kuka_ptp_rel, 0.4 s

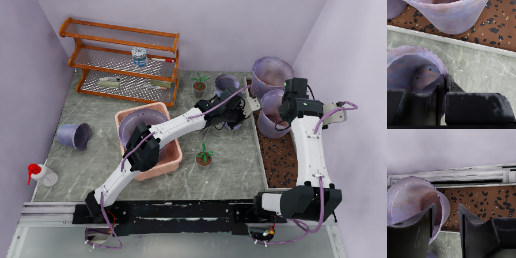R joints -6 74 79 -69 52 77, 256 -445 263, 19 -81 -56, -96 -2 -28, 34. L joints -57 140 130 -26 11 16, 345 -245 137, 29 -78 -56, -96 -27 -11, 6. Camera -179 -3 950, 51 -4 -86, -1 -100 4

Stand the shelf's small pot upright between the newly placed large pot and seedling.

R: GRIP(33.7)
L: PTP_REL {A1 0.04, A2 -0.13, A3 -2.79, A4 2.52, A5 0.14, A6 -0.13}
L: GRIP(0.0)
